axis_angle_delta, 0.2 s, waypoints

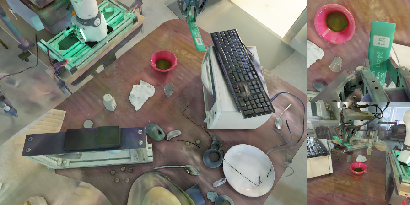R 436 249 286, 15 -16 -98, 62 78 -3, 33. Camera 812 -442 965, -30 34 -89, 76 65 -1

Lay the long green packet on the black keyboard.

position: 9.2 0.4 0.1; rotation: -0.04 0.66 -0.75 0.6; gripper: 0.0
